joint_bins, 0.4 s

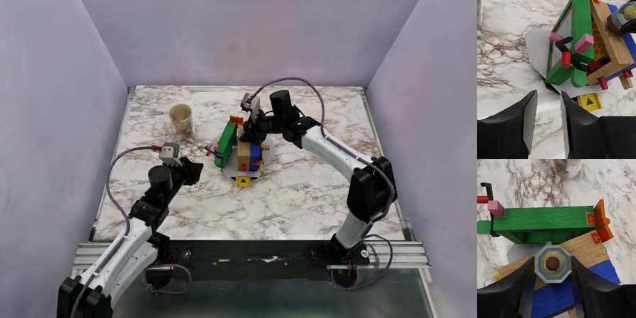R joints 31 100 82 -15 -32 -21, 373 18 197, 32 82 -48, 93 -36 2, 38. L joints -22 38 19 5 1 -26, 266 182 162, 89 -38 -24, -25 -87 42, 27. Camera -162 46 951, 50 -1 -87, -1 -100 1

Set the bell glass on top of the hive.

140 119 115 141 170 156 0 128 128 128 128 128 128 85
